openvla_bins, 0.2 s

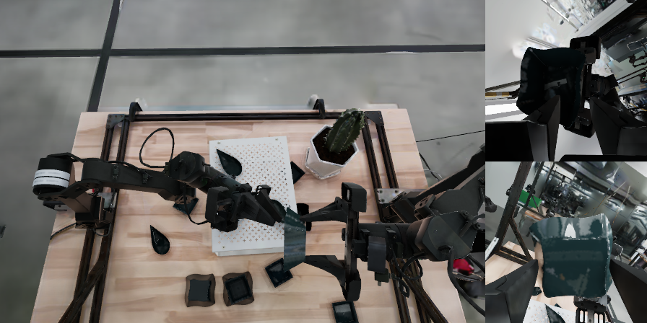R 107 131 486, -100 -1 5, 0 -100 -10, 63. L 58 107 540, 76 39 -52, 57 0 82, 24. Camera 914, 0 -39 -92

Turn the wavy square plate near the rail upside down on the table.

128 128 128 128 128 128 73 116 112 119 116 116 144 77
